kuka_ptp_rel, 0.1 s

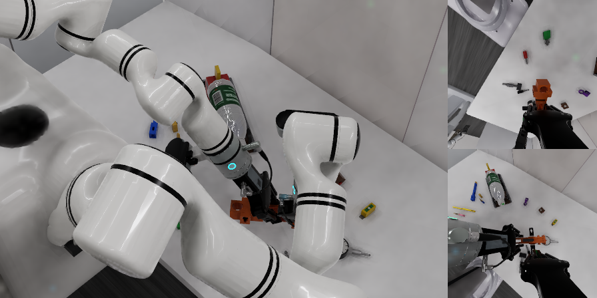R joints 24 96 -97 -108 -132 -99 178, 328 -204 134, 21 17 -96, 63 -78 0, 8. L joints -72 -119 138 76 141 63 -41, 330 -143 105, 32 -38 -87, 78 63 0, 19. Camera -194 -531 1012, 47 46 -75, 70 -71 0

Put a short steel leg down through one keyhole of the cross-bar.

R: PTP_REL {A1 -0.10, A2 0.38, A3 -0.07, A4 0.12, A5 -0.32, A6 0.10, A7 -0.23}
R: GRIP(0.0)
L: GRIP(0.0)
